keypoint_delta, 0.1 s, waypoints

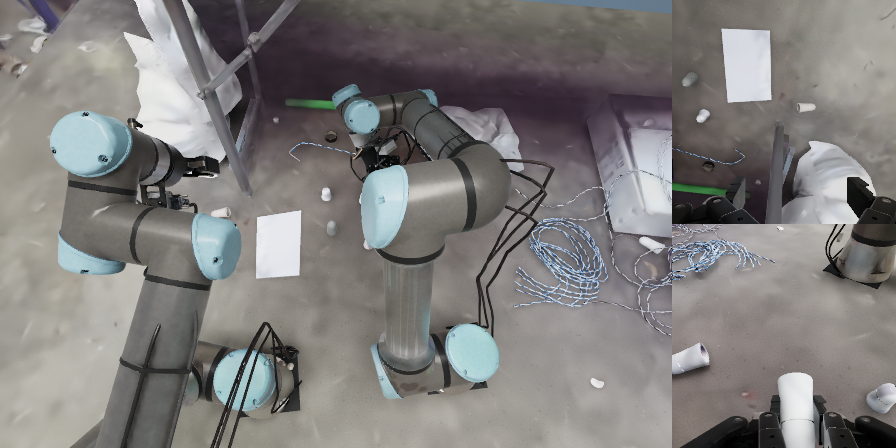R 143 895 584, 43 76 -48, -74 0 -67, 29. L -312 579 429, -6 87 50, -100 -1 -10, 88. Camera 1007, -2 88 47, 100 2 0

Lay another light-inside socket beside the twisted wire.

R545528542432504450468504502
